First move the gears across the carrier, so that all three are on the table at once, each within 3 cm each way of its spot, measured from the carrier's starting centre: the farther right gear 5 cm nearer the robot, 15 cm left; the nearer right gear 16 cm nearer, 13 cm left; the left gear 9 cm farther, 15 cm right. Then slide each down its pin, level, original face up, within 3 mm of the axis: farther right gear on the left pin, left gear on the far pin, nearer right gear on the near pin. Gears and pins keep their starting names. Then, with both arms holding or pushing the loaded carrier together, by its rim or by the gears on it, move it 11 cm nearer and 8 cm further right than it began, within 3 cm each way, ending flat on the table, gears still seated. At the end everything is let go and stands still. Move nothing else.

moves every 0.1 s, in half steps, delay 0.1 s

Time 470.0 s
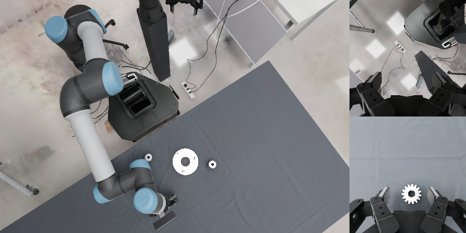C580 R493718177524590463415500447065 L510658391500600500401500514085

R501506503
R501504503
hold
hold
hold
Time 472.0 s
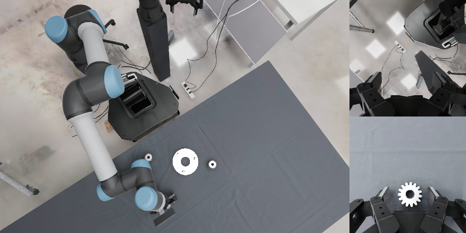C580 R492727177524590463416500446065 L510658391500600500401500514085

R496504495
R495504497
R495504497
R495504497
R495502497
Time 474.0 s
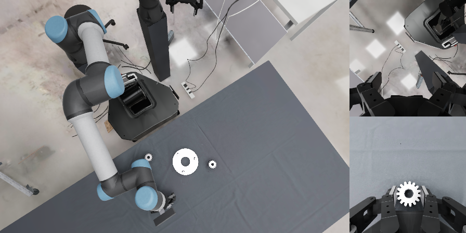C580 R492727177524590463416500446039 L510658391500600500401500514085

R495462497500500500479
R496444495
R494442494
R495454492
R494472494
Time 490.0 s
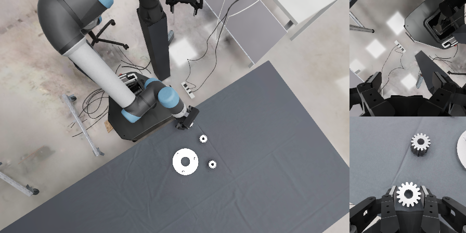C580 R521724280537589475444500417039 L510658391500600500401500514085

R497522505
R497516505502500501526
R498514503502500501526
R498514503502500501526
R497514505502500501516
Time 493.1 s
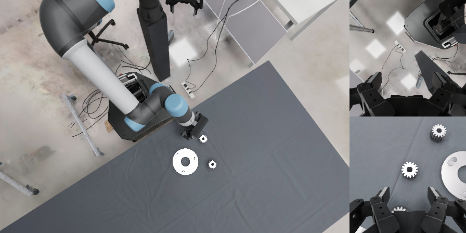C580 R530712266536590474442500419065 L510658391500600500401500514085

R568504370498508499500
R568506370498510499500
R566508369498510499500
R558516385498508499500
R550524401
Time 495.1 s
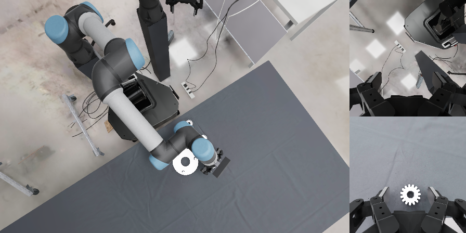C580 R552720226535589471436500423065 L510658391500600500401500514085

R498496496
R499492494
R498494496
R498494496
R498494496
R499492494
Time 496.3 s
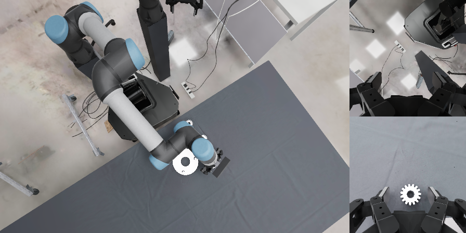C580 R552720226535589471436500423065 L510658391500600500401500514085

R498492496
R498492496
R499490494
R499490494
R499492497
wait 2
R499506497
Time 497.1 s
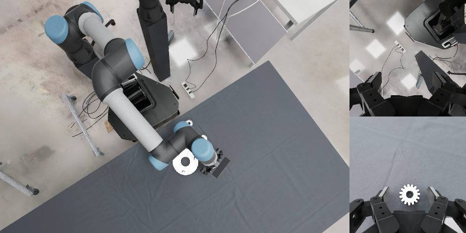C580 R551720226535589471436500423065 L510658391500600500401500514085

R499520497
R498536499
R496546499
R496540499
R497532501
R497520501
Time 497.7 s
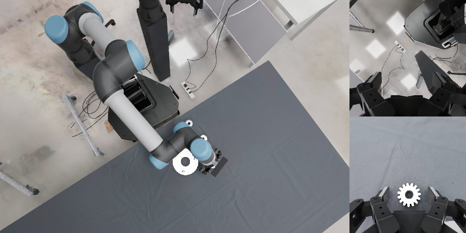C580 R551726226536589470436500423065 L510658391500600500401500514085

R497516501
R497512501
R500510500
R499510502
R499510502
R499508502
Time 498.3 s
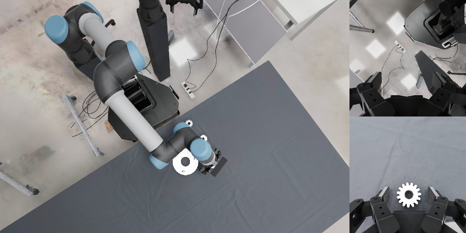C580 R551727226536589470436500423065 L510658391500600500401500514085

hold
hold
R500506500
R500506500
R500504500
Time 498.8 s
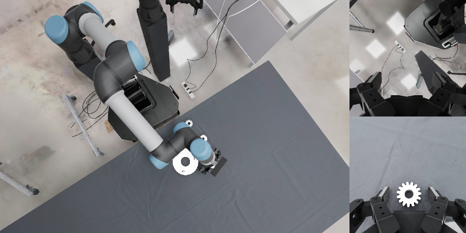C580 R551727226535589470436500423065 L510658391500600500401500514085

hold
hold
R500502500500502500460
R500502500500502500460
R500502500500500500460
R499502502500500500471
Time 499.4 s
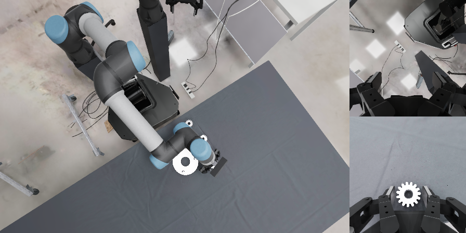C580 R551728226535589470435500424043 L510658391500600500401500514085

R499502502500500500479
R499502502502500501479
R500502500502500501479
hold
hold
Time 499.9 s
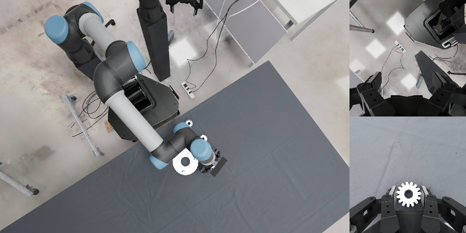C580 R551727226535589471435500424039 L510658391500600500401500514085

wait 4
R500494500
R500484500
R500462500
R500442500
R501438498
R501448498
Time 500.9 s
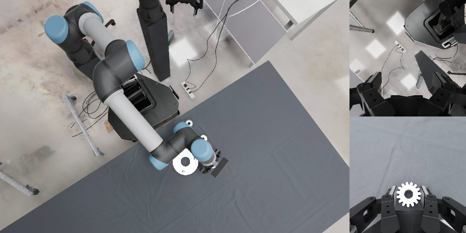C580 R551723226534589471435501424039 L510658391500600500401500514085

R502464497
R502472497
R502478497
R501482498
R501484498
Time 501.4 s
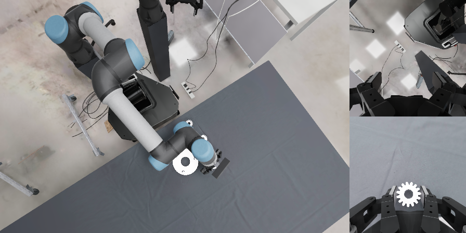C580 R551720226535589471435501424039 L510658391500600500401500514085

R501484498
R501482498
R501484498
R501488498
R501490498
R500490500
R500492500
R500492500
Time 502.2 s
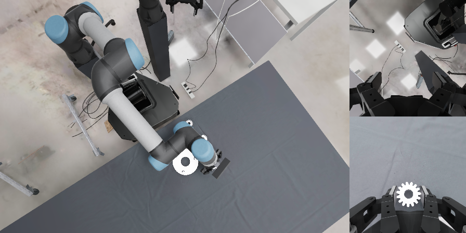C580 R551719226535589471435501424039 L510658391500600500401500514085

R501492498
R501492498
R501492498
R500494500
R500494500
R500494500
R501492498
R501492498
R501494498
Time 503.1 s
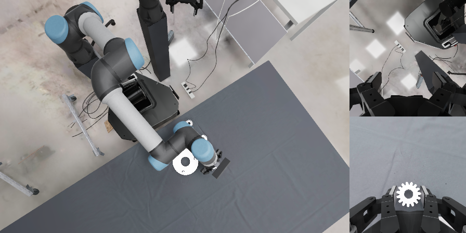C580 R551718226535589471435501424039 L510658391500600500401500514085

hold
hold
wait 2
R490492493 L503506488498498499480
R480484487 L505510477497498501480
R450470467 L513524444496494499481
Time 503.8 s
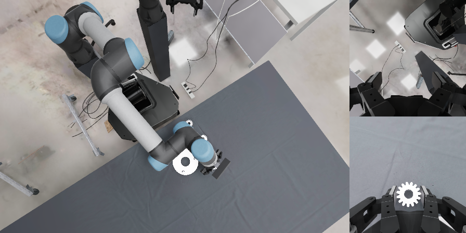C580 R550717225535589471435500424039 L510659390500600499401500514076

R427462450 L518536421493492500500
R397470431500496500490 L524550389489488498500
R384486422 L527556377487486498500
R373502417498494499490 L528560368487484498500
R372506414 L529560367487484498500
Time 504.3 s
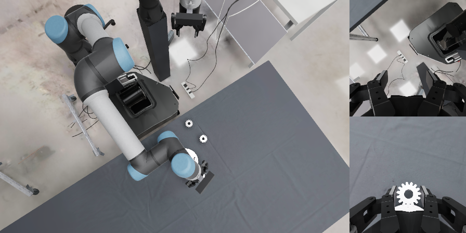C580 R530713212535589471436500423039 L515668368501600491400501506065

R374508416498496499490 L529558367487484498500
R374508416500496500490 L531558365487484498500
R389528428 L529558367487486498500
R404548438500496500490 L532558366487486498500
R446562465 L532558366487486498500
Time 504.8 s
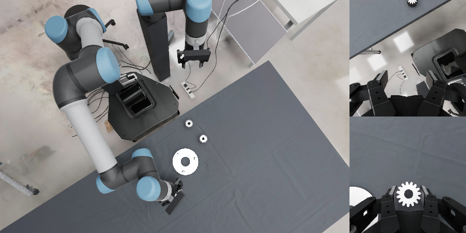C580 R502716193536589471438500421039 L521681338504598481400502493065

R474564485 L531558365487484498500
R497550501 L529558367487484498500
R498540503 L529558367487484498500
R501526503 L531558365485486497500
R501520503 L529560364485486497500
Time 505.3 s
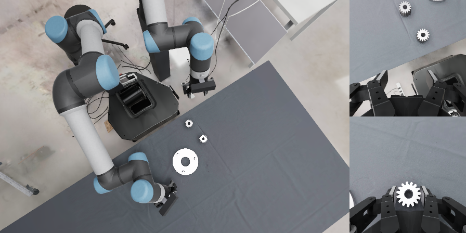C580 R497725189536589471439500421039 L528695308508595471402502481065

R501514503502498501526 L529560364487486498500
R501510503502498501526 L528560365487484498500
R501510503502498501526 L528560365487484498500
R501510503501500498516 L528562365487484498500
R501512503 L524560382489488498500
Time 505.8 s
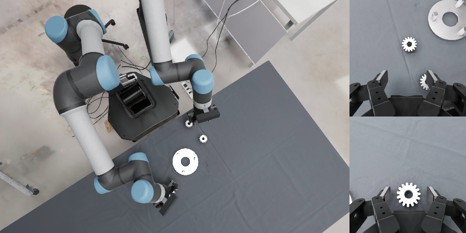C580 R497726189536589472439500421063 L535708277513592462405501469065

R501512503 L520560399491492499500
R501508503 L511548436496496499500
R501508503 L507538457
R501508503 L503520485
R501508503 L501510491
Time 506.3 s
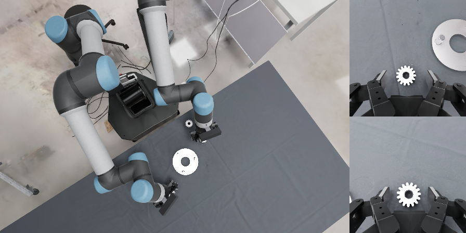C580 R497727189537589472439500421065 L539718260516590459407500464065

R501506503
R501506503
R501504503
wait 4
L502512501
L503524502
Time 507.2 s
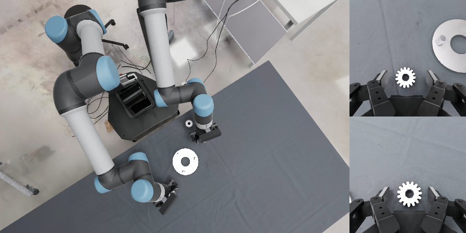C580 R497728189537589472439500421065 L539719259516590459407500464065

L506538502
L508544503
L507536504
L505526503
L504512505
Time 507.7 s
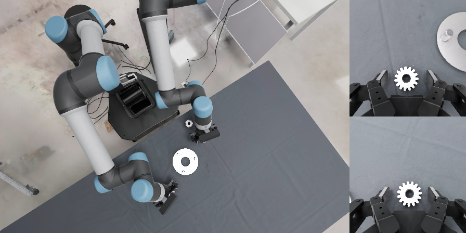C580 R497728190537589472439500421065 L540726259516590458407500464065

L504508505
L505502503
L503500502
L503500502
L503500502
L503500502
L503500502
L503500502
L503500502
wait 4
L502500501500500500460
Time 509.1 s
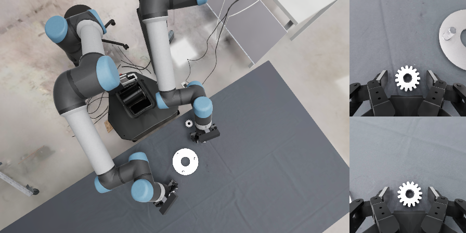C580 R497728190537589472439500421065 L540728260516590459407500464065

L502500501500500500460
L500498500500500500460
L499498502500500500470
L499500502500500500479
L497500501500500500479
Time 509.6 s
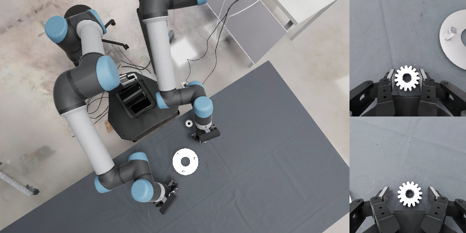C580 R497728190537589472439500421065 L540728260516590459407500464040

L498500499500500500479
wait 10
L500488500
L500476500
L497442493
L495414485
L477414444498504499490
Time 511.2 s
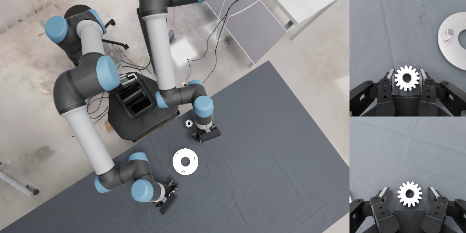C580 R497728190537589472439500421065 L540723260516590459407500464040

L460434407498510499490
L449466381498512499490
L450490382498512499490
L459512409500508500490
L470518433
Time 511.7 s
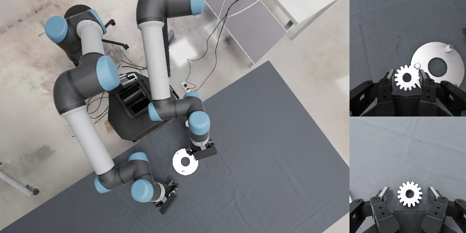C580 R497728190537589472439500421065 L531714239513590458404500471040

L485520469
L494516484
L498508499
hold
hold
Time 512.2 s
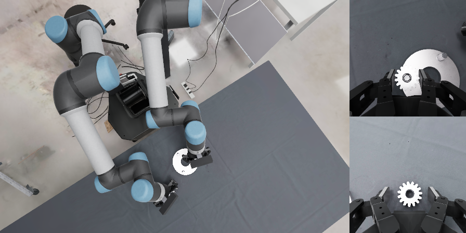C580 R497728190537589472439500421065 L529717233513590458404500472040

hold
L500502500
L500506500
L500510500
L500512500
L499514502
L499514502
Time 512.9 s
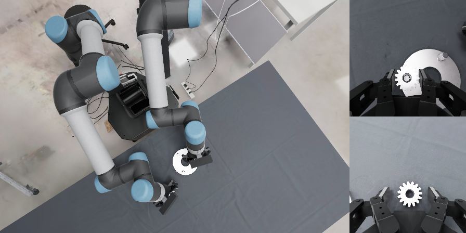C580 R497728190537589472439500421065 L529718233513590458404500472040

L499514502
L500514500
L500510500
L500508500
hold
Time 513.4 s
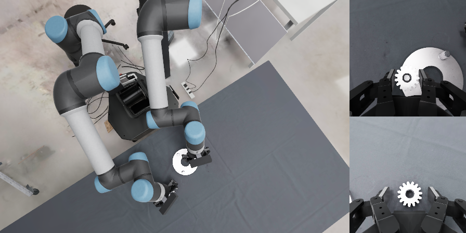C580 R497728190537589472439500421065 L529720233513590458404500472040

hold
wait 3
L500508500
L500514500
L500522500
L499524502
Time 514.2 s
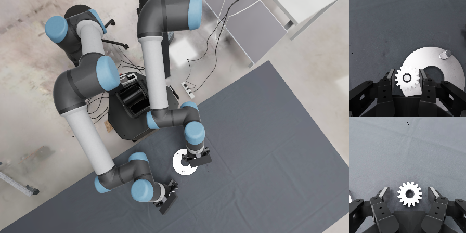C580 R497728190537589472439500421065 L529722233513590458404500472040

L501520503
L501512503
L500506500
L500504500
L502504501500500500526
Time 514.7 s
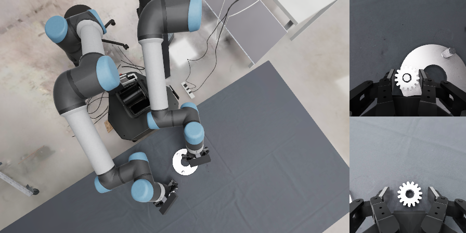C580 R497728190537589472439500421065 L528725233513590458404500472040

L502500501500500500526
L502500501500500500526
L502500501500500500516
hold
hold
